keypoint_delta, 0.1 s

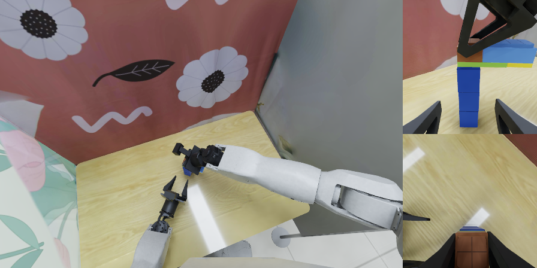R -72 814 316, -55 80 22, 35 -2 94, 31. L -94 864 249, 34 1 94, 94 0 -34, 55. Base. Head 0 61. Camera 962, 0 87 49, 100 0 0

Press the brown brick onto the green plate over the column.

R499500500504500510496501491 L500500500504500499496500502 B500500500 E500501
